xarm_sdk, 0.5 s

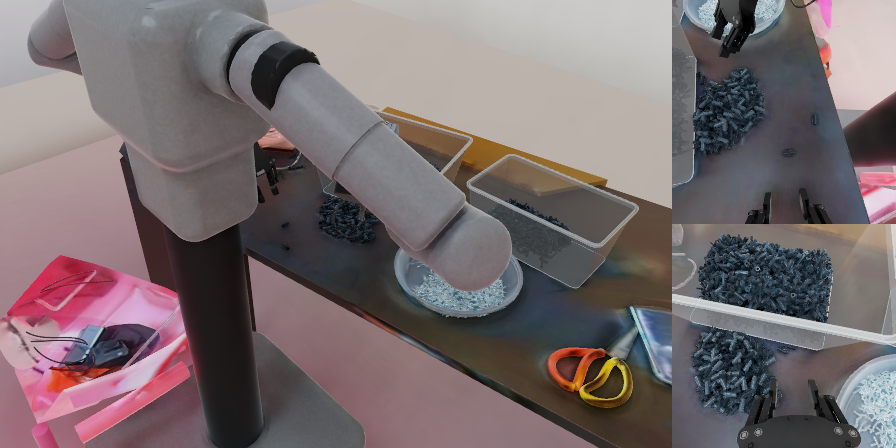R 331 -116 66, 58 28 -76, 44 -90 1, 37. L 214 120 54, 4 -50 -87, -100 -8 0, 34. Camera -387 -752 767, 54 59 -61, 74 -68 0
right.set_servo_cartesian([330.5, -116.3, 66.1, 179.2, -40.1, 26.6])
right.set_gripper_position(448)
left.set_servo_cartesian([214.5, 119.8, 53.9, 179.9, -30.0, -85.6])
left.set_gripper_position(415)

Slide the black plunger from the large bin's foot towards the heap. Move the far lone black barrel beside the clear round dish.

right.set_servo_cartesian([347.3, -94.5, 57.6, 180.0, -39.9, 12.6])
right.set_gripper_position(435)
left.set_servo_cartesian([210.0, 70.0, 41.4, 179.9, -30.2, -84.3])
left.set_gripper_position(405)
